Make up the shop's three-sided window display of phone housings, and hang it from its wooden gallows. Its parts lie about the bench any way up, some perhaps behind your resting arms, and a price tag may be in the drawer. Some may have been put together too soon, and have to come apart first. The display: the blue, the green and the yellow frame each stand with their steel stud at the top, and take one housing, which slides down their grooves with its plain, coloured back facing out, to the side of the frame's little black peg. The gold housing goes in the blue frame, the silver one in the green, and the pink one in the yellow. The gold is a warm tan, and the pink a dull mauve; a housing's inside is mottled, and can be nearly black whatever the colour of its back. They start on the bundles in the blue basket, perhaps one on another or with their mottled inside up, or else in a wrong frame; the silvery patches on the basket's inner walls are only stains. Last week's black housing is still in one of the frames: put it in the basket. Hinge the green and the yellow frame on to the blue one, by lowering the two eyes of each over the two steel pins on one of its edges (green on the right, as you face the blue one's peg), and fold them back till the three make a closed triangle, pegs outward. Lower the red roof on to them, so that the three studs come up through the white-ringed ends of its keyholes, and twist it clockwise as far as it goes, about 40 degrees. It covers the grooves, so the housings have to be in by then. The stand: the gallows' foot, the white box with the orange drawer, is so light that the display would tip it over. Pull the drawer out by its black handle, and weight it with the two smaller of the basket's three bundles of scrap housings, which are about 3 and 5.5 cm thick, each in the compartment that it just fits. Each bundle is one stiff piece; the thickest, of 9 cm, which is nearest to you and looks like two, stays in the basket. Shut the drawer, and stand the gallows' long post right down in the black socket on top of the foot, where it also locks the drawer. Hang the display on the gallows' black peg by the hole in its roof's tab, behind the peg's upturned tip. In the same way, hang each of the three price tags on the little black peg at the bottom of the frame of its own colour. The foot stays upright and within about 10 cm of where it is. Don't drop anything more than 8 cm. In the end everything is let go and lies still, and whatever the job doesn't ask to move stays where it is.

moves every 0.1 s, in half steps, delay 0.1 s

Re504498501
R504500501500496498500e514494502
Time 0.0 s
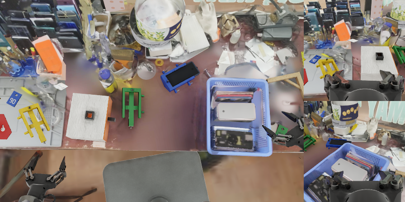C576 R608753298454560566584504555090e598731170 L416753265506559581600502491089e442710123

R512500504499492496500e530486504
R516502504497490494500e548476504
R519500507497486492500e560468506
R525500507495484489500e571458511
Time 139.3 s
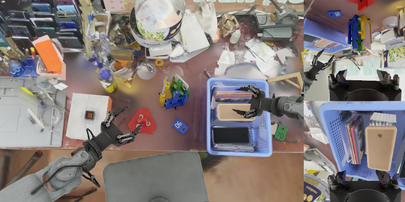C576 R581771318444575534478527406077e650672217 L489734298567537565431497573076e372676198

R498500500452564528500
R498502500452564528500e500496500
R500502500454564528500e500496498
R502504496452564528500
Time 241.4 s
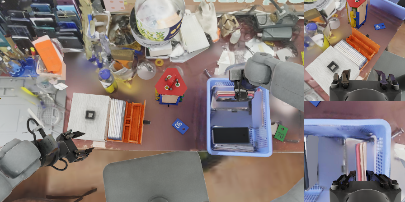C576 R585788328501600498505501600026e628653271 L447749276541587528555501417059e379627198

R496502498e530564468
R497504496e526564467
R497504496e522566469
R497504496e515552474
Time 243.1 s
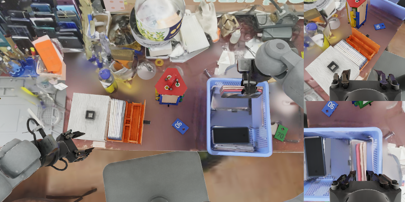C576 R585762326501600498505502600026e639664257 L447749276541587528555501417059e379627198

R463490443500474502490e508484483
R463496447500476500490e506482489
R458494448502476500490
R453494445502474500490
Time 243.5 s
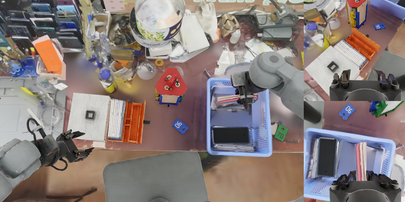C576 R577760315501600498488502599026e641661254 L447749276541587528555501417059e379627198

R448498449500474500490
R442498452500472500490
R441498454500472500490
R437500456500474500490
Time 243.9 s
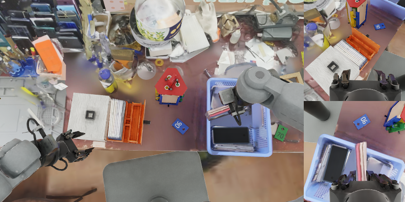C576 R567760305501600499471502596026e640661255 L447749276541587528555501417059e379627198

R435500459500472500490e475478541
R434500461500472500490e470474547
R433498469500472500490
R426498476500472500490
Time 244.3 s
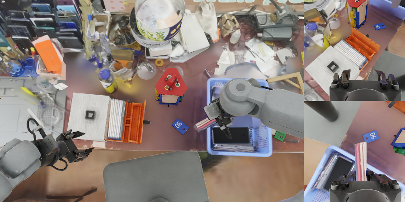C576 R555760297501600498454502589026e635658262 L447749276541587528555501417059e379627198

R427498474500472500490
R426498476500472500490
R424498478500472500490e437472562
R424500480500472500490e432470562
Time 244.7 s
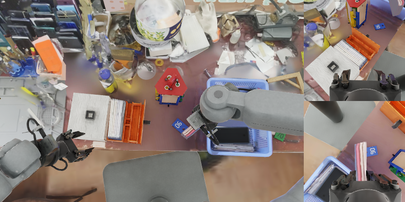C576 R541760292501600498439502579026e626655273 L447749276541587528555501417059e379627198

R429498485502472498490
R427498489502472498490
R425498488500472500490
R424500494500472500490
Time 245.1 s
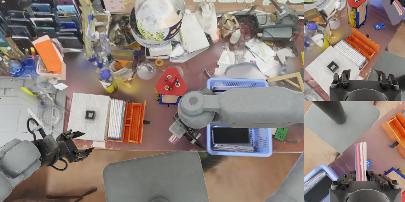C576 R527759289502600499425502566026e613652284 L447749276541587528555501417059e379627198

R424500498500474500490e416478544
R423500500500474500490e414474539
R426498509502474498490
R426498513502474500490
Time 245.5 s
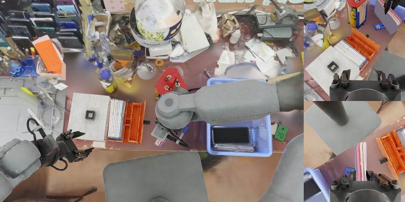C576 R513760289502600499414502552026e597649292 L447749276541587528555501417059e379627198

R426498511500474500490
R429500517500474500490
R426500525502474500490
R430500527502476500490e424486512
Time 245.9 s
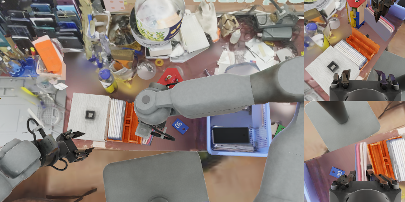C576 R499760292502600500406502535026e583648297 L447749276541587528555501417059e379627198

R438500526500476500490e432486509
R452500530502478498490
R460502527502484498490
R467502518500486500490
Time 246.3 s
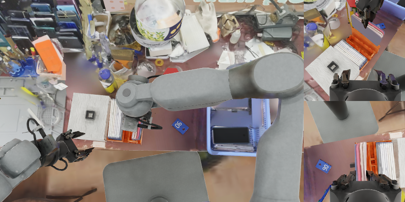C576 R488760297502600500402502519026e572647299 L447749276541587528555501417059e379627198

R474502513500490500490
R485500508
R492506503
R494512501
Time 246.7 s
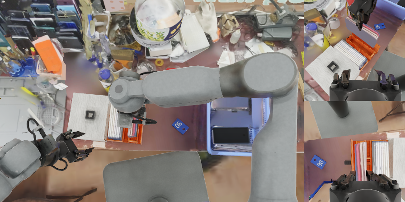C576 R484760299502600501401502514026e567647299 L447749276541587528555501417059e379627198

R496514499
R496514499
R496512501
R496510501
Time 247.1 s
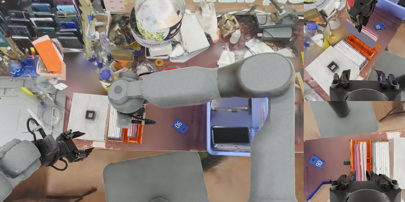C576 R483763300503600500401502514026e566648299 L447749276541587528555501417059e379627198

R496510499
R498508500
R498506500
hold
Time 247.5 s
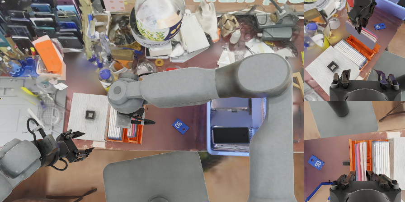C576 R483764300503600500401503514026e566650300 L447749276541587528555501417059e379627198

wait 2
Re510526503
Re522554505
R499500496e528570506
R499500496e526572501
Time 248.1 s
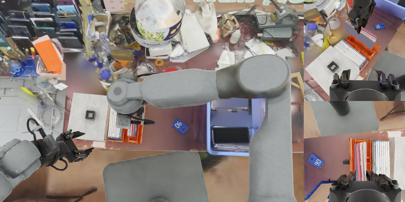C576 R483765300503600502401503513026e568656300 L447749276541587528555501417059e379627198

R497500496e522572499
R497502494e519574496
R497502494e515576494
R497502494e509550493
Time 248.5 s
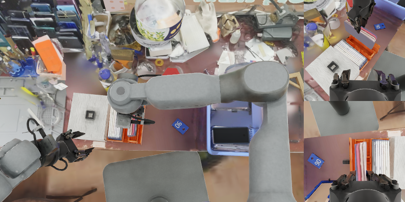C576 R483764301503600502401503513026e572669300 L447749276541587528555501417059e379627198

R497502494
hold
hold
hold
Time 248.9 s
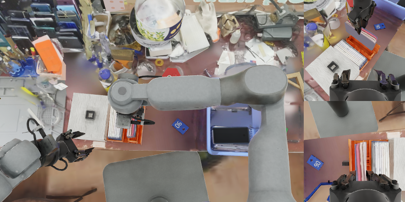C576 R482765300502600500401502513026e573675300 L447749276541587528555501417059e379627198

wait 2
R500518502500500502490
R498536502499500504490
R502546500e498486502
R504546497e489472505
R505524505
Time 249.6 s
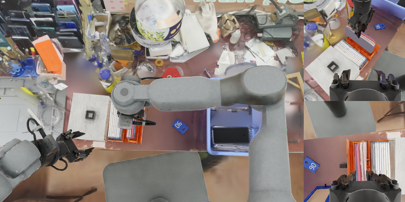C576 R482772300500600500401500514026e573676299 L447749276541587528555501417059e379627198

R500518502
R498520500
R500522498e488478502
R500518498e485472504
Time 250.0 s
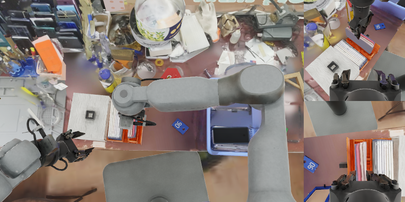C576 R482776300500600500401500514026e572674300 L447749276541587528555501417059e379627198

R501512504
R499506504
R500508500
R498510500e492488501
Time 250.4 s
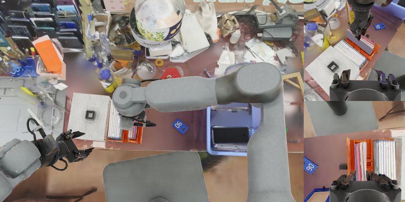C576 R483778300501600500401501514026e570671300 L447749276541587528555501417059e379627198

R498510498e492484501
R500508500
R500508502
R500508502
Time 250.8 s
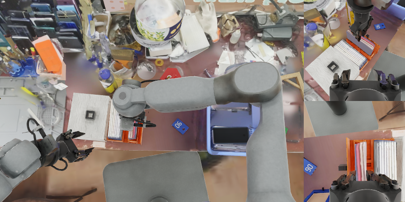C576 R483780300501600500401501513026e569670300 L447749276541587528555501417059e379627198

R500504500
hold
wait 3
R498510500
R498518500
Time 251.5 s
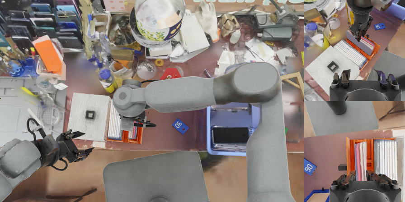C576 R482781300501600500401501514026e569670300 L447749276541587528555501417059e379627198

R500518500
R502510500
R500508500
R500510502
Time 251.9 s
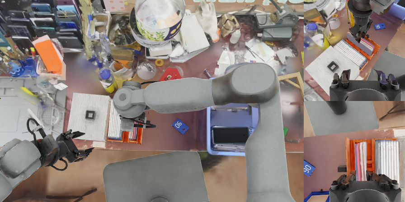C576 R482783300501600500401501514026e568672300 L447749276541587528555501417059e379627198

R500512502
R500512502
R500510500
R500506500
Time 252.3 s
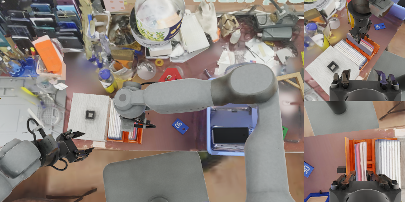C576 R482786300501600500401501514026e568673300 L447749276541587528555501417059e379627198

hold
R500500500498500500514
R500500500498500500508
R498500502500500500506
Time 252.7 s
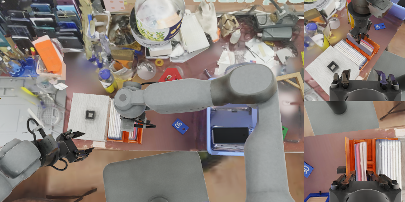C576 R483786300501600500401501514030e568673300 L447749276541587528555501417059e379627198

hold
hold
hold
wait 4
R502472498 L479510521500488500518
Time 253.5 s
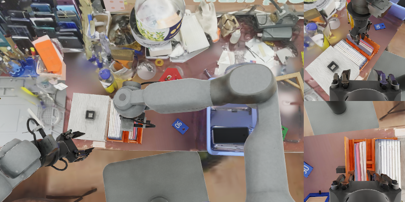C576 R482786300501600500401501513033e568672300 L447749276541587528555501417059e379627198

R502444498 L460518543500478500518
R498432504 L453522548500476502512
R497432506500506512506 L451522548500474502500
R500430502501510522506 L451522548500474500500
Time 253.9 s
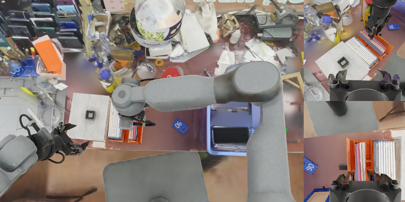C576 R482776300500600500401500514034e571668300 L440752283536587534567501426076e377630200

R506434503501510524500 L452522544500476500500
R508434503499510524500e581472484 L448522544500476500500
R508432503499512526500e583476479 L446524543500474500500
R509432505501512524500 L446522541500474502500
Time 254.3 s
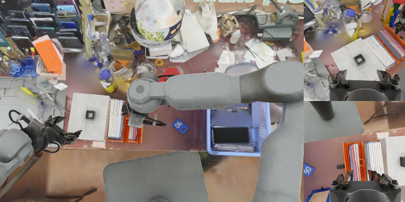C576 R482763300483598500404483521039e585664298 L430756292529587540580501439076e376635203

R522444501501512524500 L445522537500474502500
R534452500501512524500 L441524537500474500500
R542460499501512522500 L443524533500476500500
R540498501501512524500 L441522535502476500500
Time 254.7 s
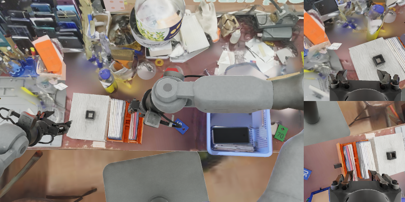C576 R486752300466594502410467528039e603663291 L419761300521587544590501456076e375638206

R540536499499512526500 L441522535502474500500
R547560492495512522500 L442524531500474502500e501508522
R537566491497512520500 L442524531500476502500
R525568491497512522500 L437522532500476500500
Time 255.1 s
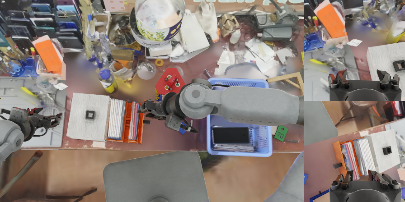C576 R491757301449586507420450533039e619669281 L407766306512587548596501473076e375640209

R522570487495512522500 L438522530500476500500
R519572490495512522500 L438522530500476502500
R517576492497512522500 L438522530500474502500
R517576492497512520500 L440522529502476502500e498524516
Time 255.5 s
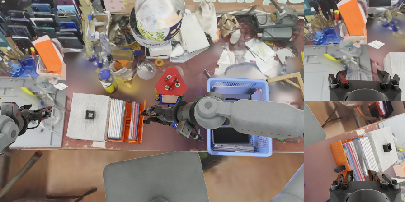C576 R493769301435575511433437539039e626676273 L395770312503587549600501491076e376643214

R515550490478524513500 L438522526502476502500e498528516
R511522491463536507500 L436524524500474500500
R502500500465536506500 L436522524500474500500
R500500498465536508500 L436520526500476502500
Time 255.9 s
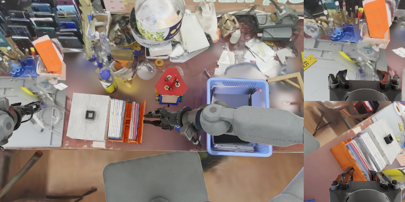C576 R495777301431571513449440561039e628681270 L382775317494587549599501510076e376647218

R501500496463538507500 L434522526500476502500
R501500496463536507500 L436522526502476502500e503530523
R498498498463536507500 L435522522500474502500e502532518
R502500500463538507500 L435524520500474500500
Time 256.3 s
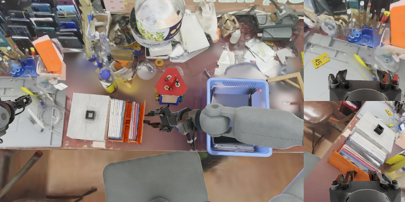C576 R495777301431571512472459587039e628684268 L369780322485587547596502528076e377651224

R500498500465536508500 L435522520500476500500
R502500500465536508500 L433522516500476500500
R500500500463538507500 L430522513500474502500
R502502498463536507500 L432520509500474502500
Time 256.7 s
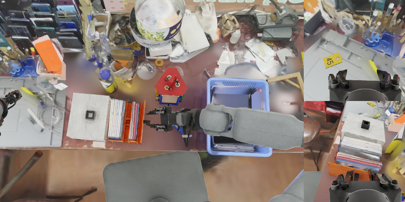C576 R495776301430571511499484599039e629686267 L356784325477587543589501546076e378657229

R502524498474518501500 L434520510502476502500e506538517
R506550501485504492500 L430520509502474502500e506542515
R500556500487498490500 L435522506500474500500
R495540495491498495500 L441518506500480502500
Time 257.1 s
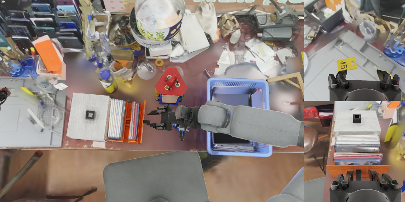C576 R496782302432573507511500599039e627689267 L343789326469587538579501562076e380663233

R496524498 L449514503500482502500
R499516496 L460512499500486500500
R499514496 L469510502500490500500
R498512498 L475508503500490500500
